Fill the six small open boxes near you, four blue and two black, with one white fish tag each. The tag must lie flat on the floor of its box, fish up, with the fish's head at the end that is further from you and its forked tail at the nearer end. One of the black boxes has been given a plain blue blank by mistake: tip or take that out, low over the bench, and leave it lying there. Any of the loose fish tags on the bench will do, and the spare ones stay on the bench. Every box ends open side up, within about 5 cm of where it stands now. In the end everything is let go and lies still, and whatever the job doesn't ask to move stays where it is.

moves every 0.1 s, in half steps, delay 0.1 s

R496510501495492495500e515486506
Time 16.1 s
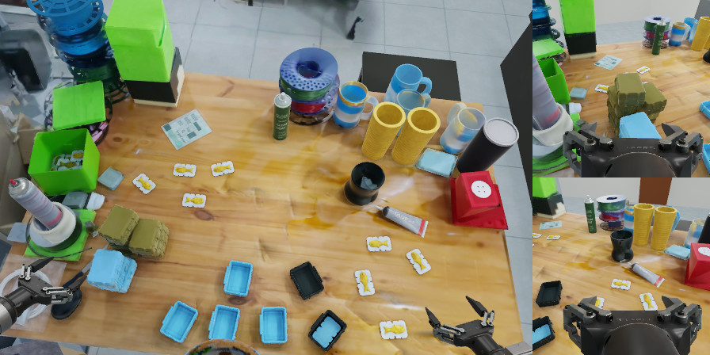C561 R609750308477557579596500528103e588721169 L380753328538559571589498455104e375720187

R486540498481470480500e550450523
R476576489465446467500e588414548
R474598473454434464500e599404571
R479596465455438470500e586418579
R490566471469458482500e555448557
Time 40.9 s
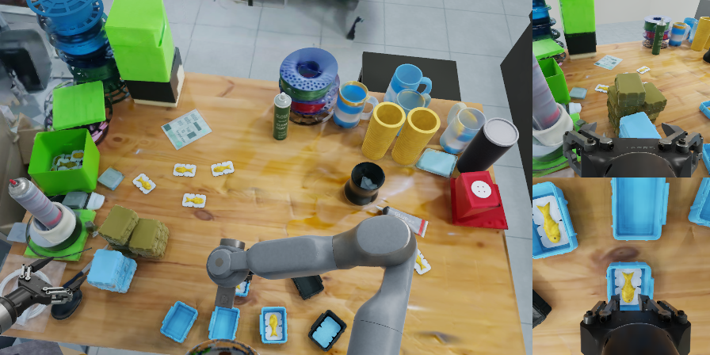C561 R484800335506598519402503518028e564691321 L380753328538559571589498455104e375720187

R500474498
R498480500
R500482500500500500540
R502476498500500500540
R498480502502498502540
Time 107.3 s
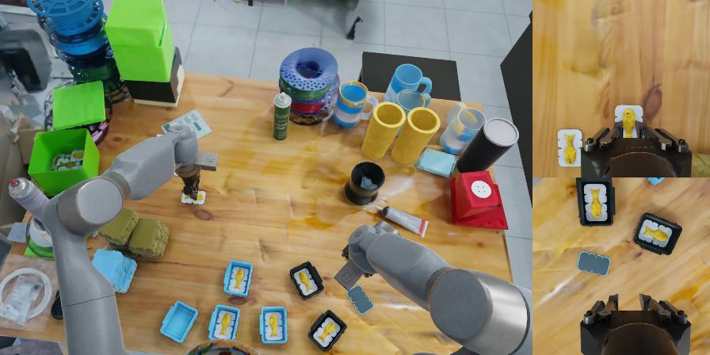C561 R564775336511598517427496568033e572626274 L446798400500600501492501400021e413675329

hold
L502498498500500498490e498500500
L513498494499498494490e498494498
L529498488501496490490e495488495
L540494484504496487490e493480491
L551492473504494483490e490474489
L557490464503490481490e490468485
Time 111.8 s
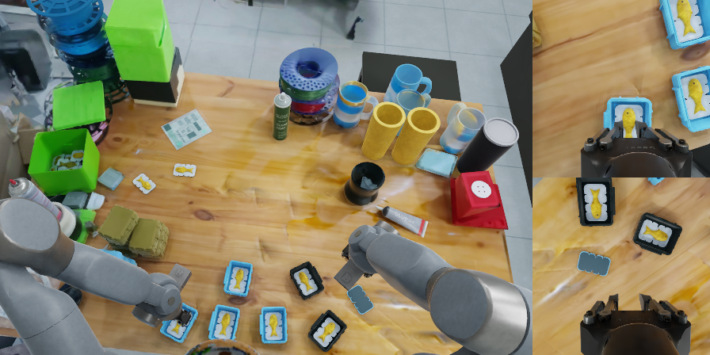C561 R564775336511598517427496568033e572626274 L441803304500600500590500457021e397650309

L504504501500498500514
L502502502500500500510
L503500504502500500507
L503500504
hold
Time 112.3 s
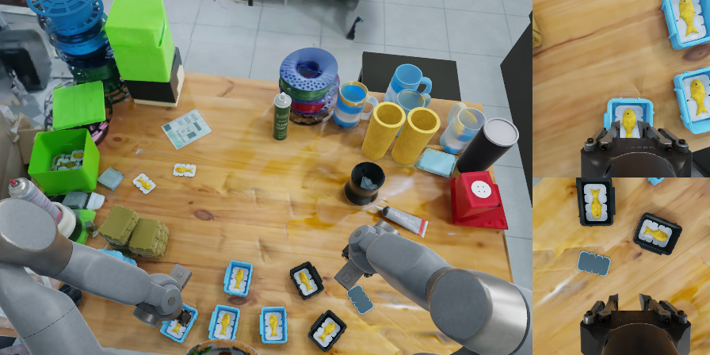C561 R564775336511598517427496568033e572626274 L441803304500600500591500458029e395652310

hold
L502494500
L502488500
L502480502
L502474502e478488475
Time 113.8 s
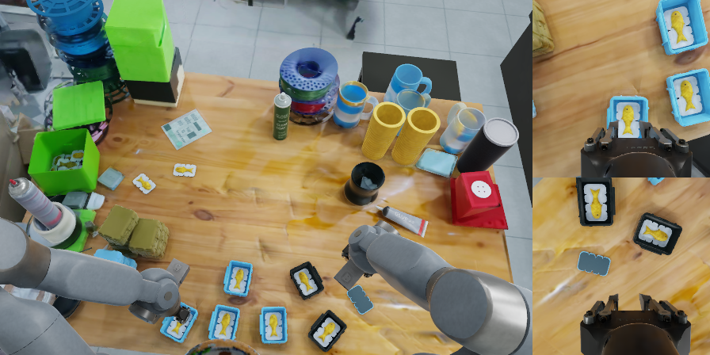C561 R564775336511598517427496568033e572626274 L442793304499600500591501458034e390646301

L583382646540522484500e469468436
L595350670548524483500e467464424
L550410594527512492500e484482460
L509478523508502499500
hold
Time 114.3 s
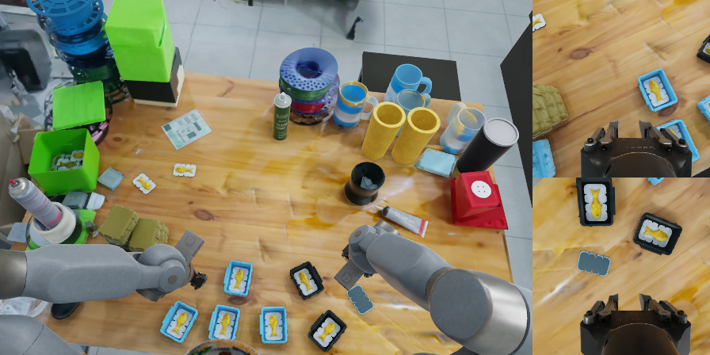C561 R564775336511598517427496568033e572626274 L456773328509597523584505447034e385641290

hold
hold
hold
hold
hold
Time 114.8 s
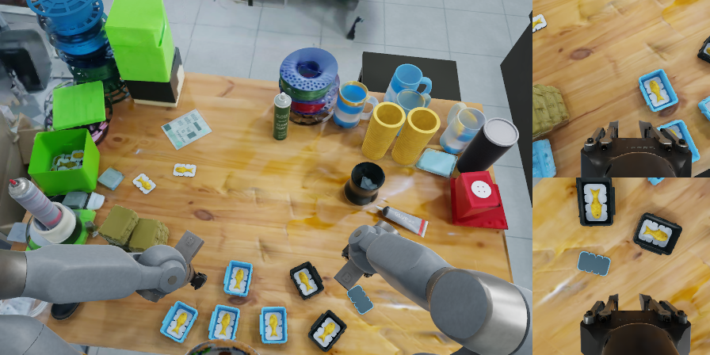C561 R564775336511598517427496568033e572626274 L456773328509597523584505447034e385641290

hold
hold
hold
hold
hold
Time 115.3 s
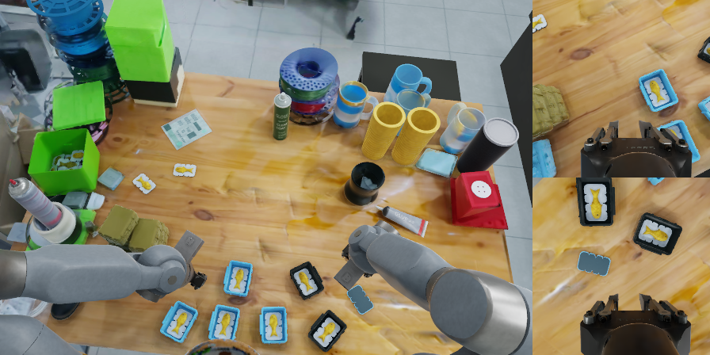C561 R564775336511598517427496568033e572626274 L455773328509597523585505447034e385641290

hold
hold
hold
hold
hold
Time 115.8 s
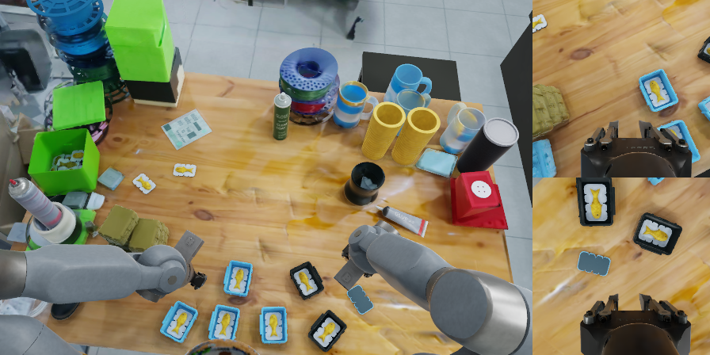C561 R564775336511598517427496568033e572626274 L455773328509597523585505447034e385641290

done
